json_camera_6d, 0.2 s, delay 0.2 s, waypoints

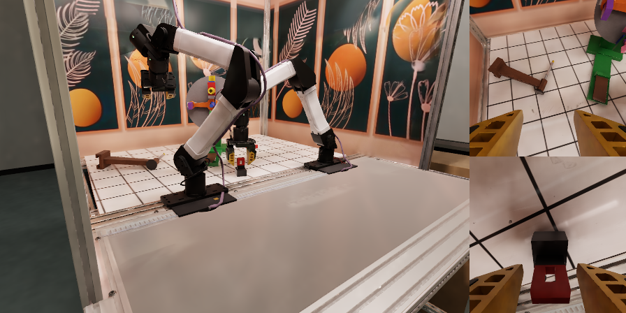R 23 23 977, 0 96 26, 99 -5 16, 51. L -259 -206 873, -27 41 87, 94 -8 33, 48. Camera 328, 0 -96 -26
{"right": {"position": [0.023, 0.023, 0.977], "rotation": [-0.170, -0.260, 0.950, 0.985, -0.048, 0.163], "gripper": 0.051}, "left": {"position": [-0.259, -0.206, 0.873], "rotation": [-0.206, -0.910, 0.359, 0.941, -0.084, 0.327], "gripper": 0.048}}

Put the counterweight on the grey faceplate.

{"right": {"position": [0.022, 0.030, 0.981], "rotation": [-0.172, -0.261, 0.950, 0.985, -0.040, 0.167], "gripper": 0.052}, "left": {"position": [-0.258, -0.205, 0.873], "rotation": [-0.213, -0.909, 0.359, 0.939, -0.088, 0.334], "gripper": 0.049}}
